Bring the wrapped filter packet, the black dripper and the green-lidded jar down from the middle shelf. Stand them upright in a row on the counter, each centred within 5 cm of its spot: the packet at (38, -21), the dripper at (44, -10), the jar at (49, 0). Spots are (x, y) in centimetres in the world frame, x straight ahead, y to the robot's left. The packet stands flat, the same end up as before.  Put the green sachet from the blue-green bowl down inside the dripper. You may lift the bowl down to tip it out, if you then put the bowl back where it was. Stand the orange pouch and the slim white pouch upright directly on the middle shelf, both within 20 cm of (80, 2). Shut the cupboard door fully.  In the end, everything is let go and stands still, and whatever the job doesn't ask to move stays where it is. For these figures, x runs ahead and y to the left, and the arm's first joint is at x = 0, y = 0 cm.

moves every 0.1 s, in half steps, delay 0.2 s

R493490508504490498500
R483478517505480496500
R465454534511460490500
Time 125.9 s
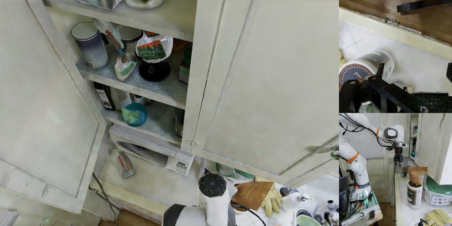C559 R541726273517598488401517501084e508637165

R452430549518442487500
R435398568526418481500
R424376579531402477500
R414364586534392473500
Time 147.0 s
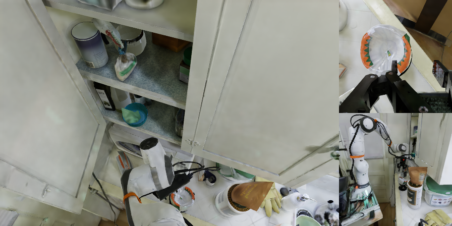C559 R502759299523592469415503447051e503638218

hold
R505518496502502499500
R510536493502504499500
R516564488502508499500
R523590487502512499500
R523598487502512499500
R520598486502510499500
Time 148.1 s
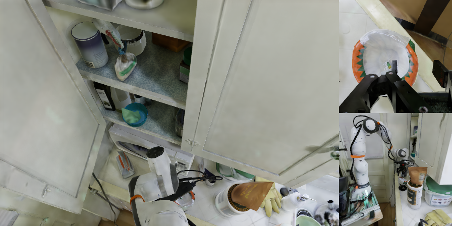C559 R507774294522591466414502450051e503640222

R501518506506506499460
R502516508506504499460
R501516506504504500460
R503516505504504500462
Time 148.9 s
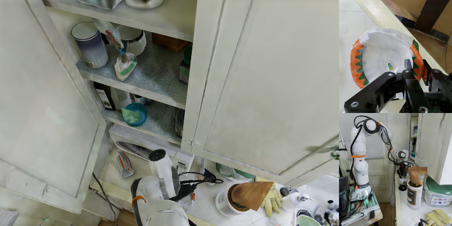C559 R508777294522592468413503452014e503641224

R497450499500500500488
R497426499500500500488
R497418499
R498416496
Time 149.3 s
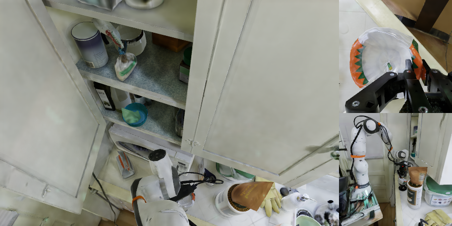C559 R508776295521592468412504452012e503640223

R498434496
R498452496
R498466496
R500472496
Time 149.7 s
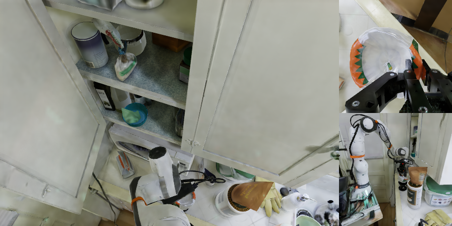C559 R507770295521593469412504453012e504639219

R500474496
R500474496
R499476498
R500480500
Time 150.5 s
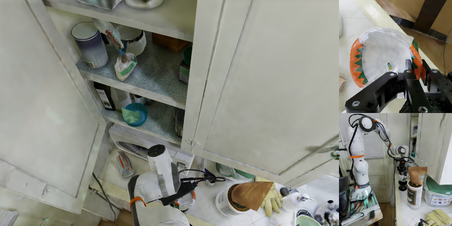C559 R507765295521592468412504453012e504638217

R502504499
hold
hold
hold
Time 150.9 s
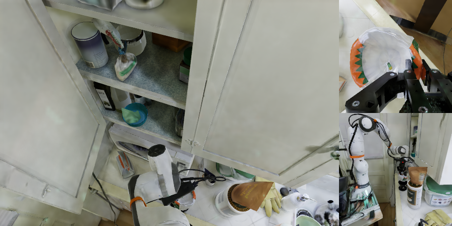C559 R507765295521592468412504453012e504638216

R502504499
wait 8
R515500495506498499490
R529498491513498500490
R560496477529498502490
R584490463541498503490
R605492447553500504490
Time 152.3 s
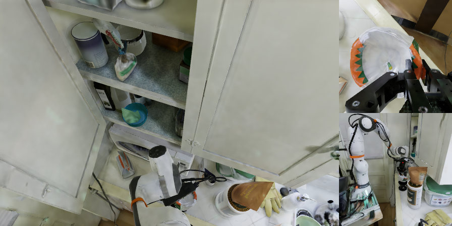C559 R509766294522592468412504452011e505638217

R613496434557500504490
R599526432554500506490
R579554437546500505490
R550584450533502505490
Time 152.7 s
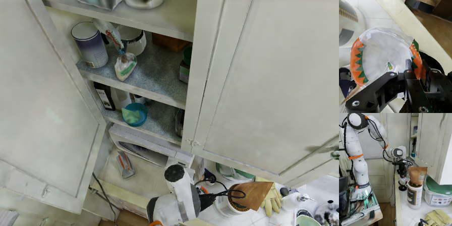C559 R524768291523597488413514452011e511634203

R531606468524502504490
R514612487515504504490
R504614500510504502490
R500602509505506502490
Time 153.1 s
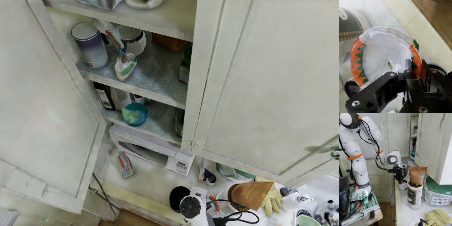C559 R536778282521598506414522454011e514634196

R500588513503506503490
R503566521503506501490
R506550523
R506530523504504500490
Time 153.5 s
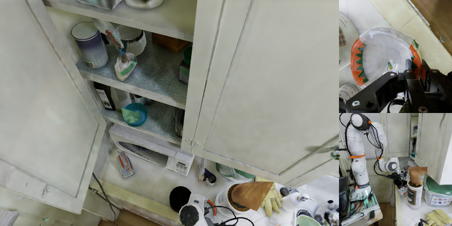C559 R535793280520598509414522454011e515637213

R504516522505504502490
R501506522505504502490
R499502516505504502490
R498502514505504502490
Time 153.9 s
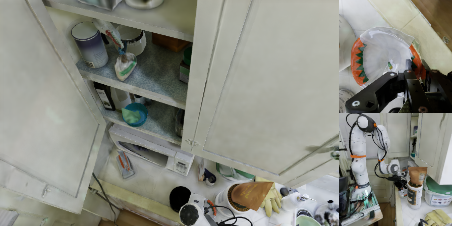C559 R536799281521597508414522455011e515640222

R498502514
R499500512
R500500509
R500500504
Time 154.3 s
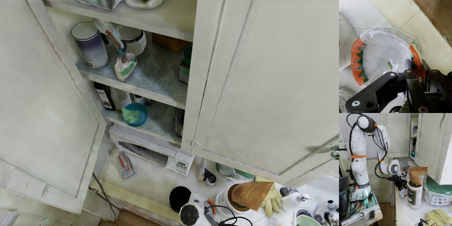C559 R536799282520597510413522456011e516640222

hold
hold
hold
hold
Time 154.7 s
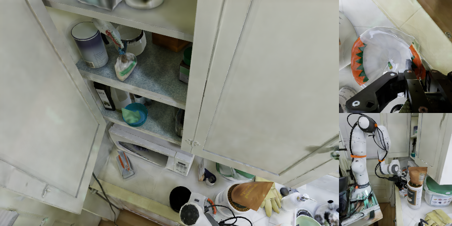C559 R536799283520597510413523457011e516641223

R500500500498500501525
R500500500498500501525
R500500500498500501523
R499500498498500501515
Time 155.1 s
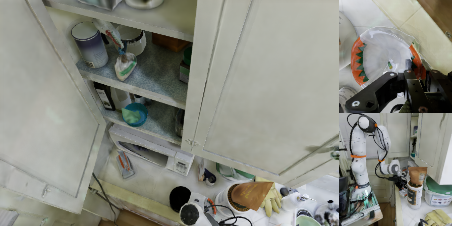C559 R536799283520597511413523457016e516641223

R499500498497498499506
hold
R498500496
R500500496
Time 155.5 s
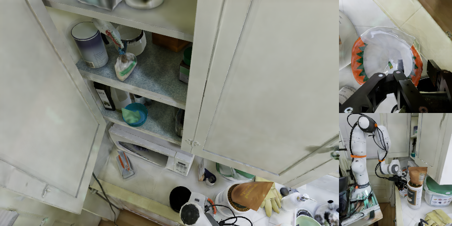C559 R536799283520597511413522457035e516641223

R502502495
R504500494
R503500497
hold
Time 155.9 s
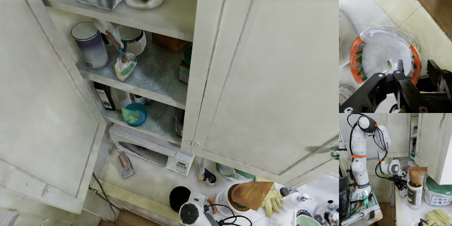C559 R536799283520597510413522456035e515641223

R501478497
R502458499503502501500
R501416497498490496500
R499380494496478491500
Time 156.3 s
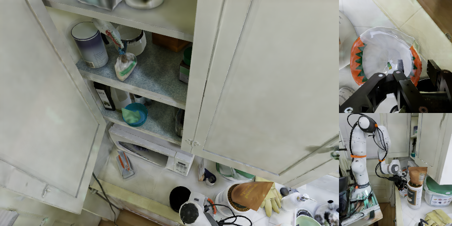C559 R536799283520597509413522456035e515640222

R494360496487450477500
R488352499480426465500
R479376521475410456500
R469404543473402451500
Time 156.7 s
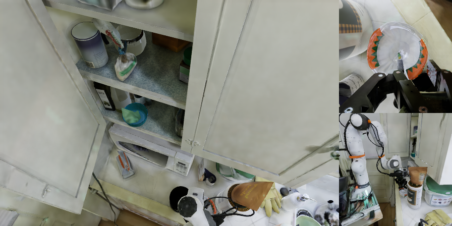C559 R538788285524597507419524446035e514636211

R468430570476398443505
R470446593480396439505
R476460600486402441505
R480470600488408442500
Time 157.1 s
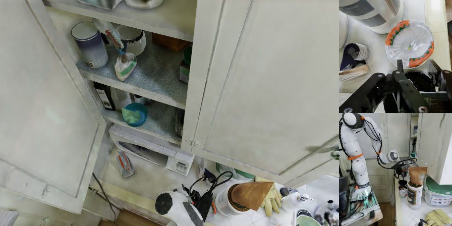C559 R533771290545588512468528410039e510634198

R495486588492420449500
R503498578496428453500
R515510566499436461500
R520518557502442466500
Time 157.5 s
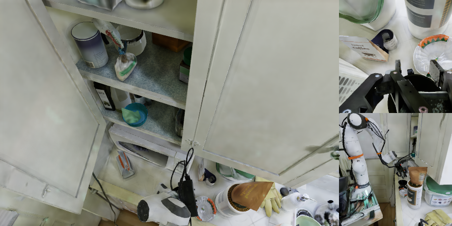C559 R530766301558576529515525404042e508634201

R525526550504448471500
R528530546506452475500
R529532544507454477500
R528534542508454479500
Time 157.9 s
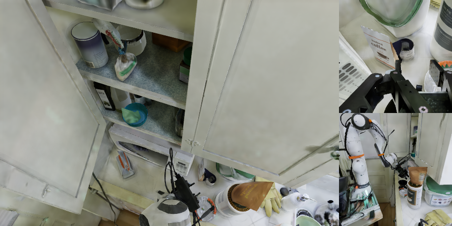C559 R533767308561563548550516415042e508635207

R527534540508454479500
R527536538509454481500
R526538537509454481505
R525540535509454482505
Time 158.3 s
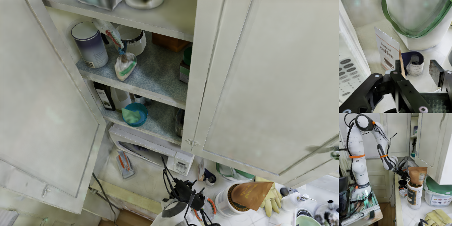C559 R539771314555551566574508433042e509637215

R519538526507460486500
R515536517505468491500
R507528510501480497500
R500520504502488504500
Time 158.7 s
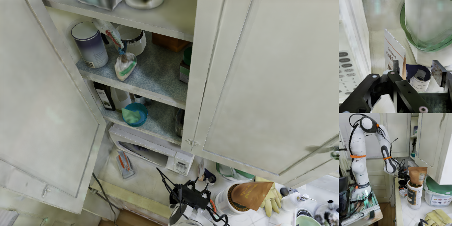C559 R542773319546542578586500449047e510640222

R497514503501494506500
R496510502501496506500
R498512501499496507500
R498512501499496507500
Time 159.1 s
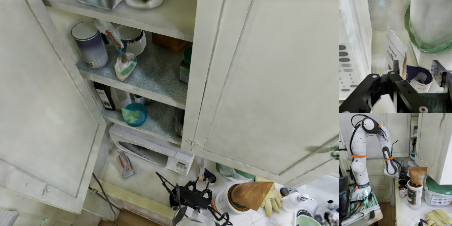C559 R544775320542539582589497455047e511641225

R499512498499496507500
R499510498498498505500
R499508498
R497504499
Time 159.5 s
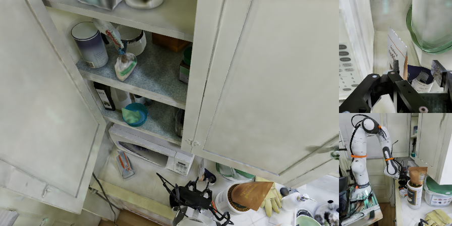C559 R544776320540539583590499457047e511641225

hold
hold
hold
hold
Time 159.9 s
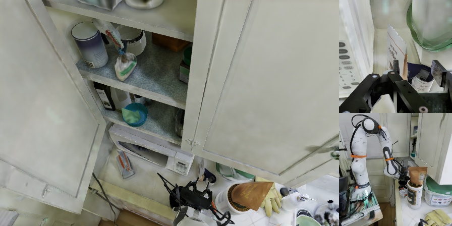C559 R544777320539541582590500457047e511641226

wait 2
R504510514
R513522527
R518538549500500500495
R521554565500500500495
R518558573
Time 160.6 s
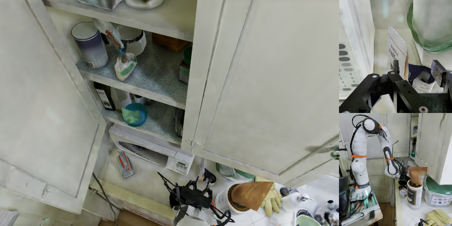C559 R544777322539541583590500457046e511642228

R515558575
R510548564
R505540553
R501528535
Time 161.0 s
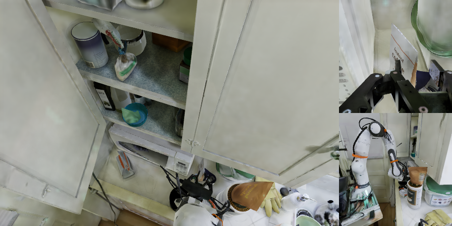C559 R546783331539540583591500458042e512648236

R498518519
R493512510499502503484
R487508506499502503484
R485506505501502502473
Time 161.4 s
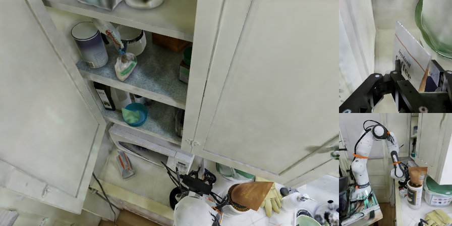C559 R547786336539540583591499458041e512652242

R483506506501502502483
R485506505501504502474
R486506504501504502480
R492506502501504502490
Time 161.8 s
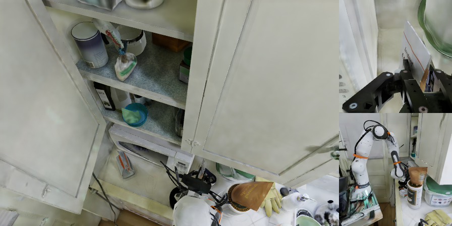C559 R546786337538541583591499459015e511652242

R494506501501506502493
R496506500501506502493
R496506500501506502493
R495492494500506500493
R493476490500506500493
R491466486
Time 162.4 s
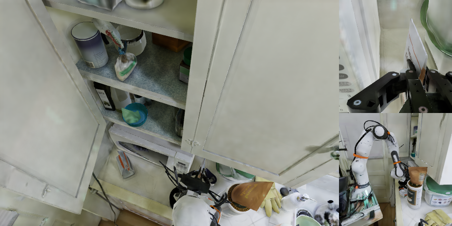C559 R545786338538541583591500459007e511652242

R492456484
R494460483
R498468481
R500476480
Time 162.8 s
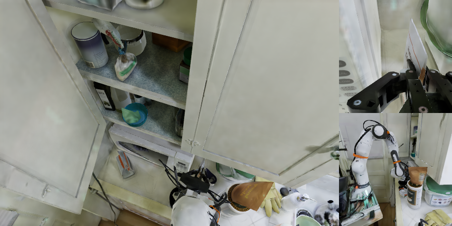C559 R544785338538541583591501458007e511651241

R500482480
R501486482
R501486482
R500486485
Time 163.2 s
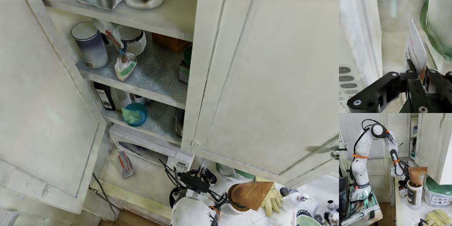C559 R544783338538541583591502458007e511649239

R499486489
R500490496
R502496499
hold
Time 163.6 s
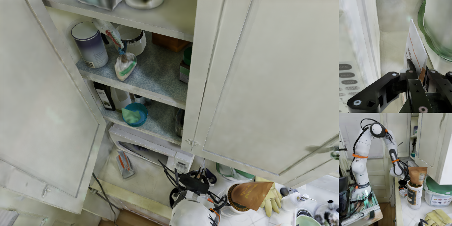C559 R543781336539541582590500457007e511648237

R503504501
R503504503
R503504503
R503504503
R503504503
R502504504
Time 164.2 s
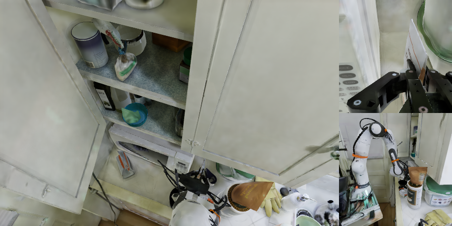C559 R543781335539541582590500457007e511648236

R500504504
R500504504
R499504503
R501504502
R501504502
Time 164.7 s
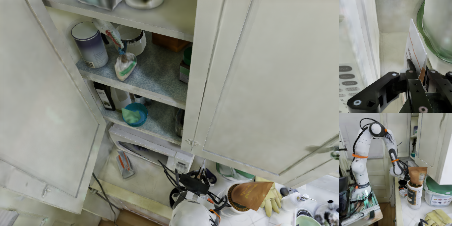C559 R544781335540540582590500457007e511648236

hold
hold
hold
R500498504
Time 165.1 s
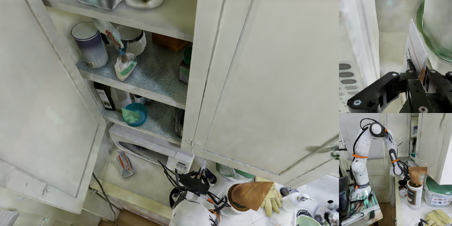C559 R544781335540540582590499457007e511648237

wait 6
R495484489
R491468480497502503493
R481426458495502504493
R472388436493504503493
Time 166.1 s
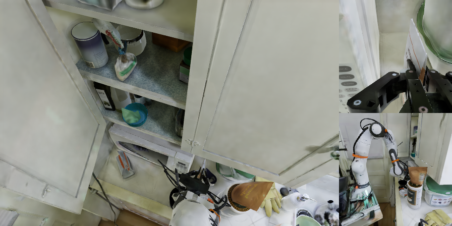C559 R544781336540540583590500457007e511647236

R453348414493504503493
R439322396493504503493
R403326400494500505493
R376342408494496505493
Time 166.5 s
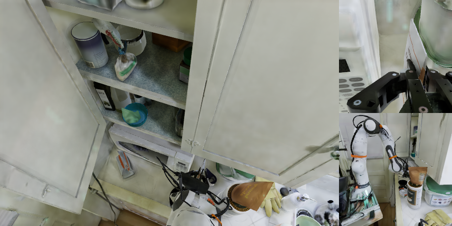C559 R541769331541545579589499454007e510641224

R362358427497494503493
R366372443498494501493
R379374463
R384370479502494499493
